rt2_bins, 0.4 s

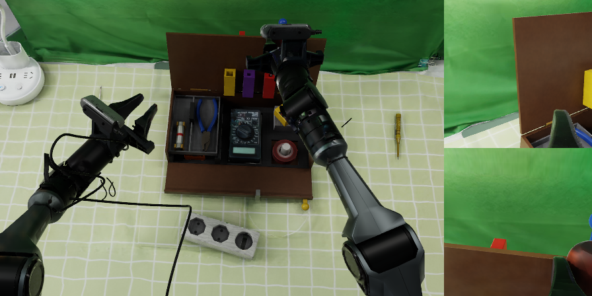R 608 -57 249, 89 19 -42, 19 -98 -4, 25. L 472 193 204, 84 -52 -14, -53 -85 1, 36. Camera 11 9 1027, 42 3 -91, 7 -100 0

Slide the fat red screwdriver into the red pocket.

0 127 127 122 128 128 128 220 128 128 128 128 128 128 162
